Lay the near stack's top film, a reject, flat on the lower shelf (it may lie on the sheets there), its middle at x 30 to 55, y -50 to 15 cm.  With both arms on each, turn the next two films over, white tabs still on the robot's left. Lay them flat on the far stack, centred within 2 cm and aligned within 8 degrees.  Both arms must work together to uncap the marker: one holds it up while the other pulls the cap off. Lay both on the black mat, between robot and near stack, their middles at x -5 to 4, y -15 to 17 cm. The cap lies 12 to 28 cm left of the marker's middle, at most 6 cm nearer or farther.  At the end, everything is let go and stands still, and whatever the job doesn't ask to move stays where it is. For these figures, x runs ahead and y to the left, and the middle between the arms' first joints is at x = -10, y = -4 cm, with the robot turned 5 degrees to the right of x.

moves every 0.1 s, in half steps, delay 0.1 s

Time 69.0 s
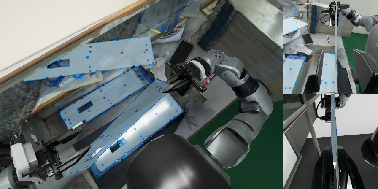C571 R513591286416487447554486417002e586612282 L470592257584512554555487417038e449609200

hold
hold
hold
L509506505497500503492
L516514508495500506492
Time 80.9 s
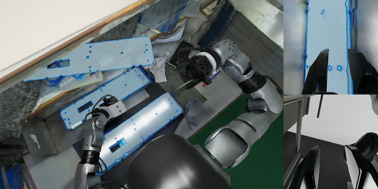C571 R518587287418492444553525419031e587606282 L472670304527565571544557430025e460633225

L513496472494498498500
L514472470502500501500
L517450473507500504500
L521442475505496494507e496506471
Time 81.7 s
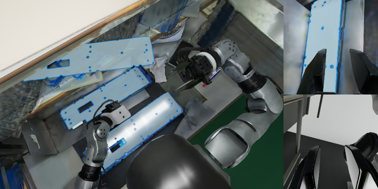C571 R518587287418492444553525419031e587606282 L478659296530563572552552432032e459634217

L527484483489484460500
L524484484489484460500
L525484482488486458500
L524484484489486460500
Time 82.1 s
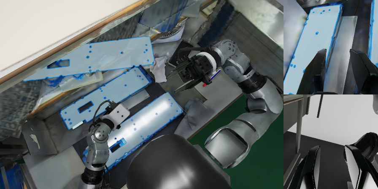C571 R518587287418492444553525419031e587606282 L483655293539558572570532436032e461637216

L524484484489484460500
L525484482489484460500
L525486482489484460500
L525486482489486460500
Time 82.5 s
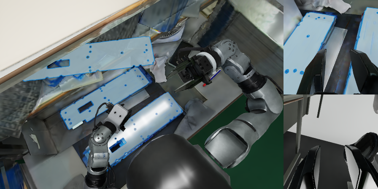C571 R518587287418492444553525419031e587606282 L487652291545552573580512442032e464640216

L525486482489486460500
L525486482489486460500
L525488482488486461500
L521492484489490470500
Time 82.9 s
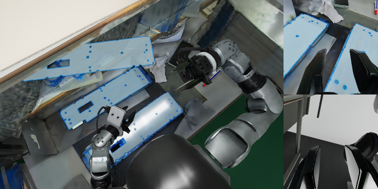C571 R518587287418492444553525419031e587606282 L492649288550543575586486451032e471644216

L517496486491494477500
L516498487493496481500
L516500490494496485500
L512502492495498491500
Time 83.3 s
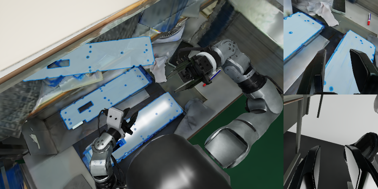C571 R518587287418492444553525419031e587606282 L494647287551539577586473457032e475647217

L509504495497502495500
L509506495
L509506495
L511506496
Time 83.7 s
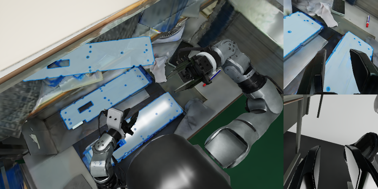C571 R518587287418492444553525419031e587606282 L494646287551538577586470458032e476647217

L508506496
L505504497
L504502498
hold
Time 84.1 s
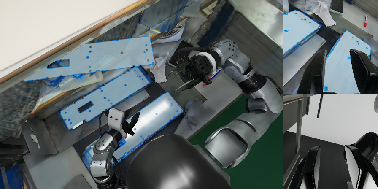C571 R518587287418492444553525419031e587606282 L495647286552539576585469457032e477647217

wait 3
R499502510494504498500e500498500
R497508541481518492500e503498497
R496522586460538485500e506496492
R504546629440558476500e509494489
R523576663423576467500e513492485
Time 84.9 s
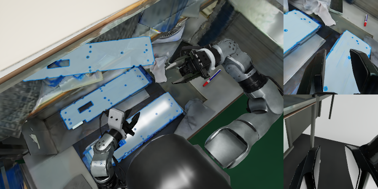C571 R518590297410490458541509409031e588605281 L495647286552539576585469457032e477647217

R554612681414590459500e513490485
R595650679406598453500e513488482
R640678654403604448500e513486482
R680694612401604443500e513484482
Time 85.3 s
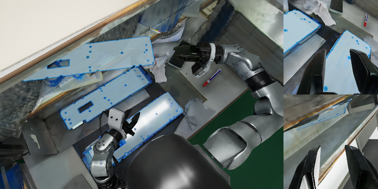C571 R530612328402510516481456412031e590603278 L495647286552539576585469457032e477647217

R711692559404600443500e513484482
R724674507408594444500e510484485
R719648459415586449500e508484484
R697614427424574454500e507484485
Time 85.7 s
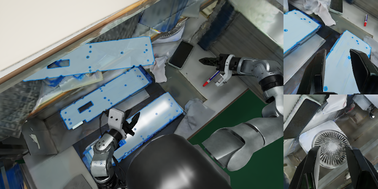C571 R567645337437561548424440476031e593601274 L495647286552539576585469457032e477647217

R663580415437560463500e506486490
R624552421451546472500e504488493
R579530441467530483500e501492496
R538514467481514492500e501496498
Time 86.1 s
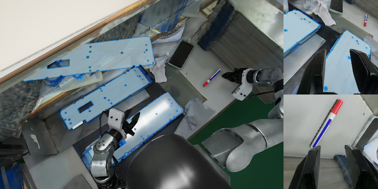C571 R593658325468586539413457523031e594598272 L495647286552539576585469457032e477647217

R517508483491506495500
R513506487495502496500
R512506489
R511504491
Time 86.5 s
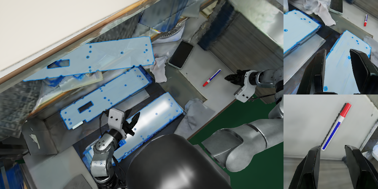C571 R595658323470588537413459528031e594598272 L495647286552539576585469457032e477647217

R511506491
R509506492
R506504492
R504502495
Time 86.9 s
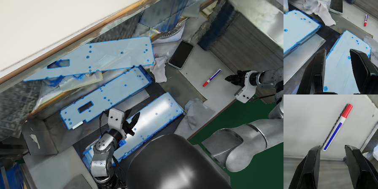C571 R596659323471589536413460528031e594598272 L495647286552539576585469457032e477647217

hold
hold
hold
R497506510498506496500
R496510517496514492500
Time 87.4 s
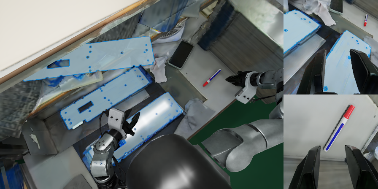C571 R596659322472589536412461529031e594598272 L495647286552539576585469457032e477647217

R493516520493520489500
R495518522493522489500
R492520522493522489500
R496516517495520491500
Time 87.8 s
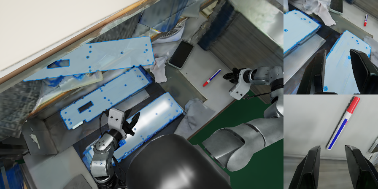C571 R595662327483592535413469539031e593601274 L495647286552539576585469457032e477647217

R497516519495520491500
R494516523495520491500
R492518525495522491500
R499516517495520491500
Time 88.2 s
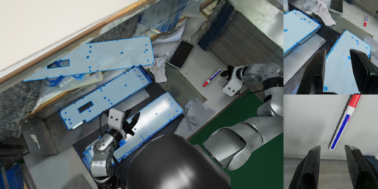C571 R595665330493594534417476550031e591605276 L495647286552539576585469457032e477647217

R499516517495520488500
R498516522495522488500
R495516525495524488500
R500514518496520489500
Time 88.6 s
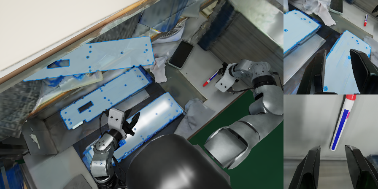C571 R594668334504595531422484560031e589608279 L495647286552539576585469457032e477647217

R500516516496518489500
R500520518496518489500
R500522521495518488500
R508526509495512488500
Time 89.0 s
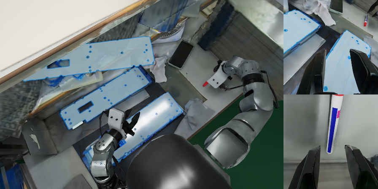C571 R592671339512595529429488569031e585612283 L495647286552539576585469457032e477647217

R513532500495506491500
R510530498498502496500
R504524501
R504522501
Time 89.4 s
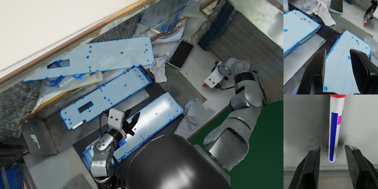C571 R593677339516595526432492573031e580615286 L495647286552539576585469457032e477647217

R502512504
R502504501
R501500498500498497469
R501500498500498497469
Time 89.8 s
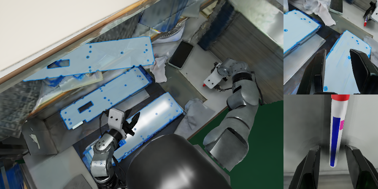C571 R593679339516595526432492573031e579616287 L495647286552539576585469457032e477647217

R493500505500498500484
R493500505500498500489
R500500500500498500489
R501500498498498499489
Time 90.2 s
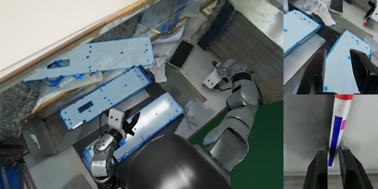C571 R593679339517595526432492573012e579616287 L495647286552539576585469457032e477647217

R493480496502498501490
R487462494503498503490
R448436500518492515490
R412420512531486529490
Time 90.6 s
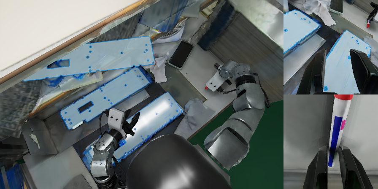C571 R594677335519595524430496572012e583615283 L495647286552539576585469457032e477647217

R390414513539480535490
R382410516542478537490
R387412510542478537490
R393412507540480536490
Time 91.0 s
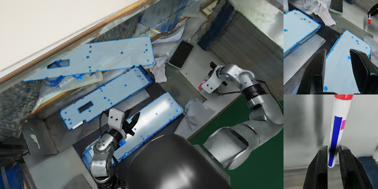C571 R579666334500591541425473561012e592614272 L495647286552539576585469457032e477647217

R395412504540480536490
R399414499539480535490
R404416496538480532490
R406416494538480532490
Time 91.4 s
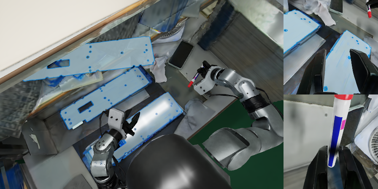C571 R562654333477579557427447543012e594616265 L495647286552539576585469457032e477647217

R426430495532482524490
R443442497526486519490
R469462500517494511490
R486478501510498506490
